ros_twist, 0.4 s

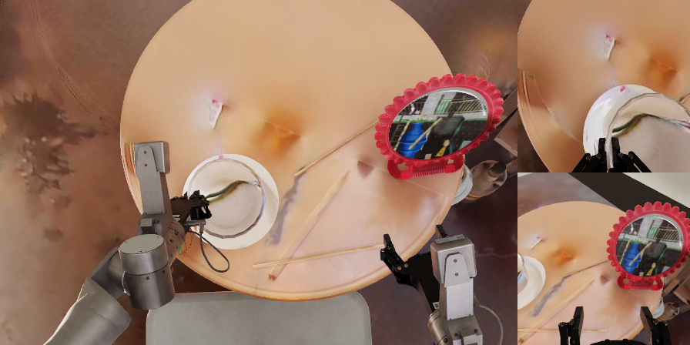R 259 -235 224, 80 11 -59, 14 -99 0, 70. L 359 99 95, 54 -20 -82, -2 -97 23, 6. Camera 147 -3 1199, 22 -1 -98, -4 -100 0

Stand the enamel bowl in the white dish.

right_twist: {linear: {x: 0.000, y: 0.000, z: 0.000}, angular: {x: 0.00, y: 0.00, z: 0.00}}
right_gripper: {position: 0.070}
left_twist: {linear: {x: 0.000, y: -0.001, z: -0.022}, angular: {x: 0.00, y: 0.00, z: 0.00}}
left_gripper: {position: 0.000}
